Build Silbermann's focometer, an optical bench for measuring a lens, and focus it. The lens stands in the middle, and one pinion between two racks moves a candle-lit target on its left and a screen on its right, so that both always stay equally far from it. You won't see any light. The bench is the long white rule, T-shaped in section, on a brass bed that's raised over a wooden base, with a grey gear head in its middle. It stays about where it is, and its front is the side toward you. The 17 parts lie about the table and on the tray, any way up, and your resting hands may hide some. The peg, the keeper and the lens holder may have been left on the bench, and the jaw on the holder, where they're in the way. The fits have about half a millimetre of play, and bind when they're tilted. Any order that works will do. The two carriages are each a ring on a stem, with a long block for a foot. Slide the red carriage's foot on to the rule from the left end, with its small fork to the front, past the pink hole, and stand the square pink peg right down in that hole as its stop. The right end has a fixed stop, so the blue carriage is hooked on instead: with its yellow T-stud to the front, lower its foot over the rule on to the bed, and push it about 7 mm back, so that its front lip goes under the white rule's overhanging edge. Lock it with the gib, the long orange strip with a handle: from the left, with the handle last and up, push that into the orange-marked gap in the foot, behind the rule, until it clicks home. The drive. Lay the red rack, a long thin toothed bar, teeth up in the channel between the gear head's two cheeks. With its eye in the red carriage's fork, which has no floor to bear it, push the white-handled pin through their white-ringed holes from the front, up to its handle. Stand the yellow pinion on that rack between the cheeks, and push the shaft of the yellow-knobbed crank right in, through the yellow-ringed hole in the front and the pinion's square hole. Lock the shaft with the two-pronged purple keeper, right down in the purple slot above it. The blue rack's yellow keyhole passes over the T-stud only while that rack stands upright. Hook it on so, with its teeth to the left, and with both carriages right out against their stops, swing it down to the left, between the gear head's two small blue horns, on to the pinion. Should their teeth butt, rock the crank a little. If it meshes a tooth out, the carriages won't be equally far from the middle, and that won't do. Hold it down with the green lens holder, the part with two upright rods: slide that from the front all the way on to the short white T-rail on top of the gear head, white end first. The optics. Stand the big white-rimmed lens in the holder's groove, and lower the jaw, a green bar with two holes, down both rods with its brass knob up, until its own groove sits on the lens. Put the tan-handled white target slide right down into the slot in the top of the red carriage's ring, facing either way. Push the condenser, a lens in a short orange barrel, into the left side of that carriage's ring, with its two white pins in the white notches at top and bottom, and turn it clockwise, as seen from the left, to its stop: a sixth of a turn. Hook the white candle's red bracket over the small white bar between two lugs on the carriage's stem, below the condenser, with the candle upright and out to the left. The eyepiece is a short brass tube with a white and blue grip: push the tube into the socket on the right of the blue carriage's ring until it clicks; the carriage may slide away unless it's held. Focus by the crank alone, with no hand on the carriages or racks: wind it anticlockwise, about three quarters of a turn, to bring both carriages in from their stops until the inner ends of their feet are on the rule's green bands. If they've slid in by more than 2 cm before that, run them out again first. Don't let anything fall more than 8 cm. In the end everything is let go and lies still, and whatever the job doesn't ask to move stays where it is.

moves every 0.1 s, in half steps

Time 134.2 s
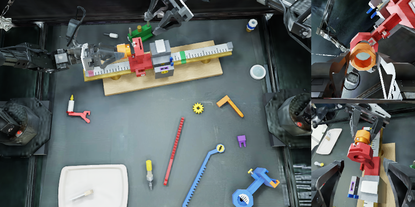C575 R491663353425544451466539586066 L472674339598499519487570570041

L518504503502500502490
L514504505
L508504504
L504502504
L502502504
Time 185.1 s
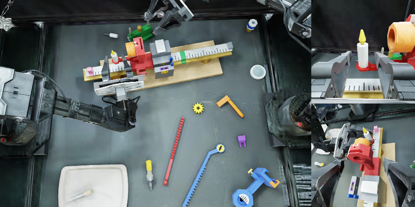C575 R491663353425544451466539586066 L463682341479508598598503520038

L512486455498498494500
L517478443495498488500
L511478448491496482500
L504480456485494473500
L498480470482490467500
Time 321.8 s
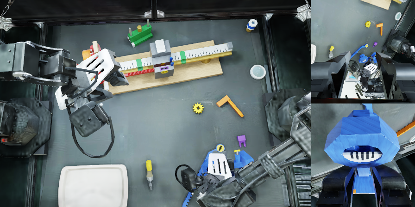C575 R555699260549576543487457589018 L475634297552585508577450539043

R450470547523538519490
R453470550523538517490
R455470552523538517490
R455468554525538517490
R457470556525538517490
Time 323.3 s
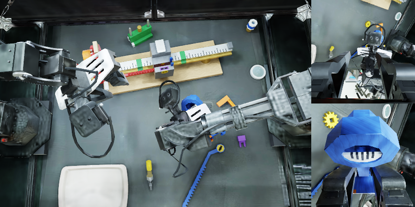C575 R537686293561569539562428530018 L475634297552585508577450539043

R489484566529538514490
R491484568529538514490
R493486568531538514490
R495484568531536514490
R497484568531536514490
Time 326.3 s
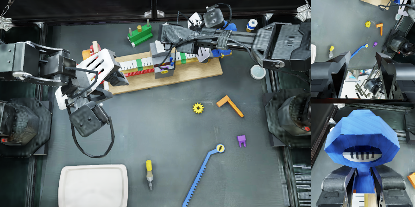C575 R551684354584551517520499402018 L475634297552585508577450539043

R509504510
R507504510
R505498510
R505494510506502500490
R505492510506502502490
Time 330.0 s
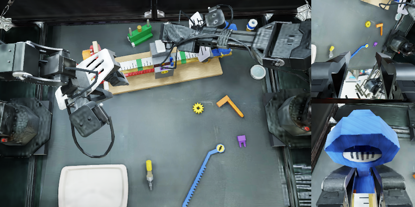C575 R552686355583553517518502402018 L475634297552585508577450539043

R500528498
R500530498
R500530498
R502530498
R500526498
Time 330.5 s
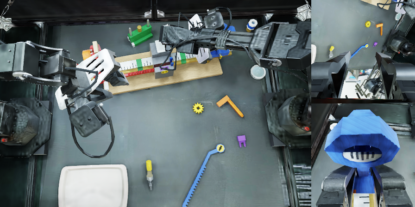C575 R552689355583553517518502402018 L475634297552585508577450539043

R502522498
R500518498
R502516498
R500516498
R500516498
R500516498
R500516498
R500514498
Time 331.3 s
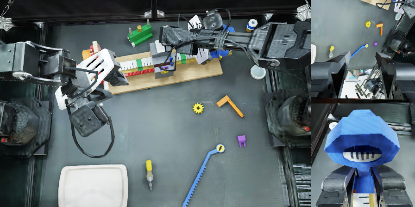C575 R552690355584552516518501402018 L475634297552585508577450539043

R500510498
R500506498
R500506498
R500506498
R500506500
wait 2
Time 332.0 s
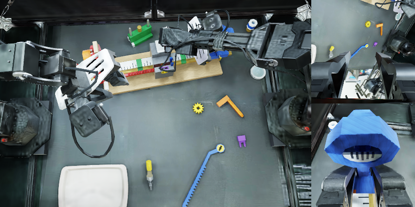C575 R552691355584552516518501402018 L475634297552585508577450539043

hold
R502500506502498500490
R501500512
R501500510
R501502514
R501502518
R503504518
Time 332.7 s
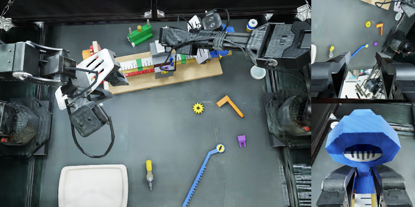C575 R552691357584551517520501402018 L475634297552585508577450539043

R501504514
R499504510
R499502510
R499502510
R499504510
R499502510
R499502510
R499502510
R499502510
R499502510
R499502510
R500502506
R500500502
R500500502502500500531
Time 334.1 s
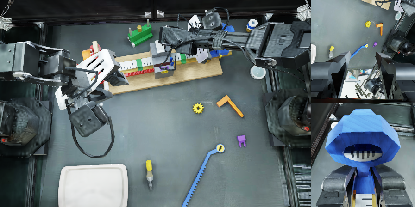C575 R552691357584551517520501402021 L475634297552585508577450539043

R500502504502500500531
R500500502500500500524
R498500500500500500506
hold
hold
R498498500
R498498498
hold
R498496498
R496498498
R496498498
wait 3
R484490495
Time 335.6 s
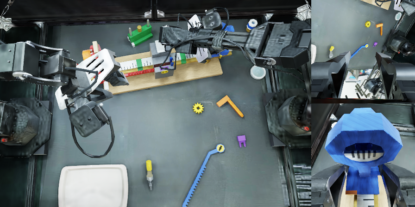C575 R552691358585551517519501402047 L475634297552585508577450539043

R472482493
R459478478500496502500
R452478466498492502500
R453482444498484506500
R460484428498480508500
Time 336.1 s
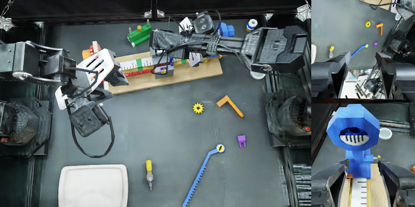C575 R544688352583552521524501403047 L475634297552585508577450539043

R471484434498482508500
R481488431498482508493
R490498425498480508493
R492502417498478508500
R495500442498484506500
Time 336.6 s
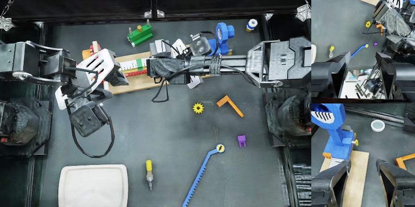C575 R539688336577556532538501407042 L475634297552585508577450539043

R499502442498484506500
R505504436498484506500
R506504420498480506500
R503502438496484504500
R509508440496484506500
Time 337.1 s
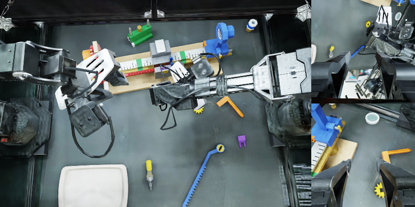C575 R539691323571558540549501413042 L475634297552585508577450539043

R519516439496484506500
R519518435498482506500
R525534439498484502500
R532552456498488500500
R536558466498492498500
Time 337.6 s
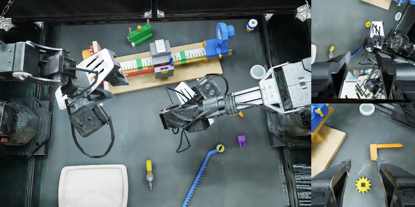C575 R542698312565561546558501418042 L475634297552585508577450539043

R525540479
R525538487
R526542493
R526544495
R522538493
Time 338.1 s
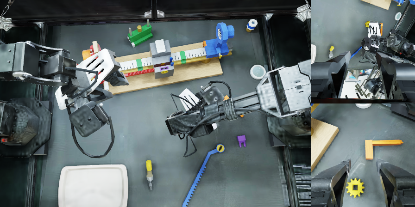C575 R546706310564561547558501419042 L475634297552585508577450539043

R522532493
R518522495
R516520497
R516518495
R518520495
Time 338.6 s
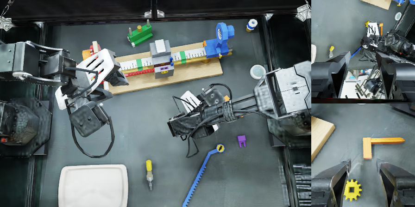C575 R547710310564561547559501419042 L475634297552585508577450539043

R520520495
R516516495
R514508495498500498500
R510502495
R510500497
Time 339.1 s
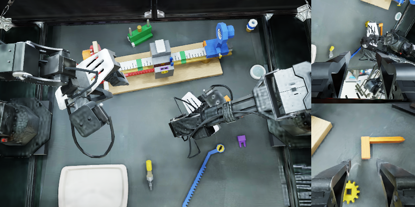C575 R548712309564562546558500419042 L475634297552585508577450539043

R508500496
R508500496
R508500496
R508500496
R508500496
R508500496
R508500498
R508500496
R504498498
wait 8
R504500502502498504500
R506504504502498506500
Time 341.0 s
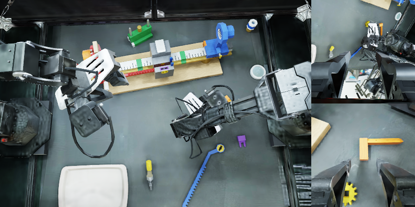C575 R550712309564561547559500419042 L475634297552585508577450539043

R508508506
R509510510502500502500
R509510510
R505510510
R507510510502500500500
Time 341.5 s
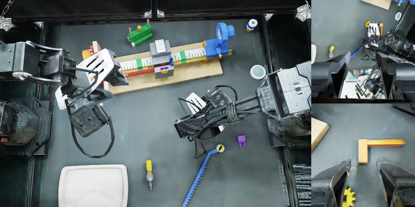C575 R552714310562562548560501420042 L475634297552585508577450539043

R509512512
R509512510
R509514512
R511512513
R511512513502504498500
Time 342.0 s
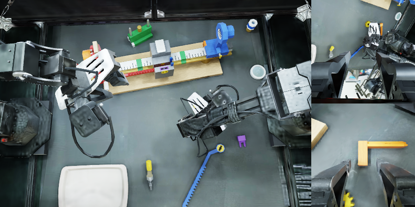C575 R553715311562562548561502421042 L475634297552585508577450539043

R511514515
R511514515
R511514513
R511514511
R511514511
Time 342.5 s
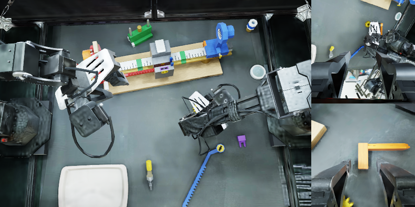C575 R555717312562562548560502420041 L475634297552585508577450539043

R511514513
R509512512
R509512510
R508512508
R508510506
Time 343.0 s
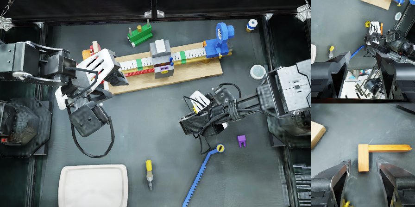C575 R555717313561562548560502420041 L475634297552585508577450539043

R508510506
R508510506
R506510506
R506508506
R506508506
R508508506
R508508506
R506510506
R506510506
R508508506
R506508506
R506508506
R508508506
R508508506
R506506504
R504506504
R506506504
R504506504
R504506504
R504506504
R504506504
R504506504
R504506504
R504506504
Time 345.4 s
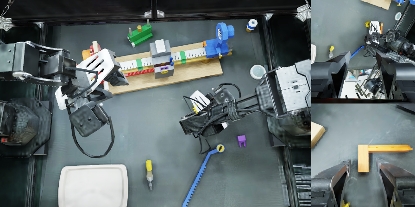C575 R556718313562562548560502420041 L475634297552585508577450539043

R504506504
R502504504
R502502502500500500460
R502500500500500500460
R502500500500500500474
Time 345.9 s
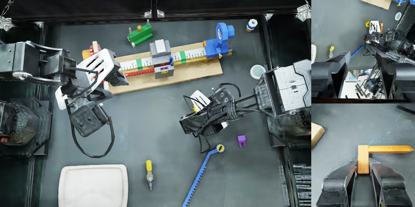C575 R556719314563561548560502420018 L475634297552585508577450539043

R500500500500500500483
R500500500500498500483
R498500500500498500483
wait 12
R500480500500502502490
R500462502498504504490
R504454496492506502490
R510454491486506501490
R519470483476510499490
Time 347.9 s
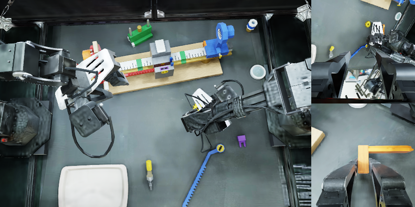C575 R557713312564563544559497419018 L475634297552585508577450539043

R525480475468514500490
R526486469462516502490
R522488465458514504490
R518490463458514506490
R516490461458516508490
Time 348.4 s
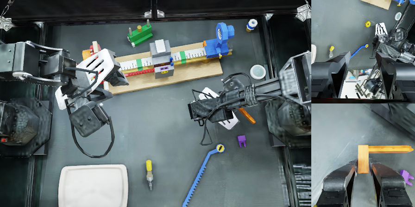C575 R563712305567572519553472420018 L475634297552585508577450539043

R512488459457516510490
R508486458457514512490
R502484458459514516490
R500482456459514516490
R494480456461516520490
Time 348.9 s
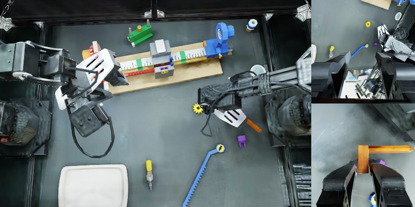C575 R565710295561579489550451429018 L475634297552585508577450539043

R492480458461516520490
R486476459463516524490
R482476461465514526490
R478472463465514528490
R476472465465516528490
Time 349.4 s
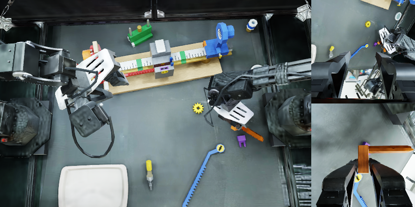C575 R563705286545581463555442440018 L475634297552585508577450539043

R472472469468516530490
R469476470470516533490
R469482474472516535490
R469486478472518535490
R467490486476520537490
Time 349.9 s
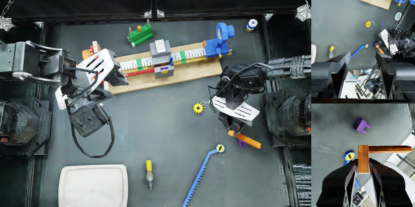C575 R558702280522578442565444449018 L475634297552585508577450539043

R464494490480522537490
R462494496484524539490
R460496502486524539490
R461496512490526540490
R461496518494528538490
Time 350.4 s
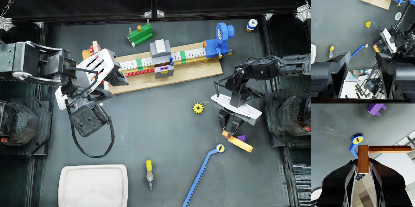C575 R552702280491574433572458445018 L475634297552585508577450539043

R461498526500530538490
R462500532502532538490
R468502540506532534490
R471504549510534533490
R477506555514534531490
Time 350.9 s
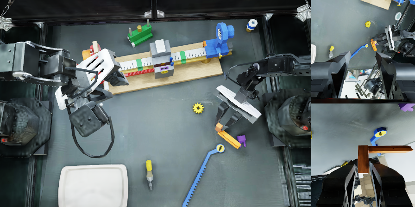C575 R546703287460570441569481430018 L475634297552585508577450539043

R485510559519534527490
R488504543511526517490
R494510536508522508490
R496516532508518508490
R498520532508518506490
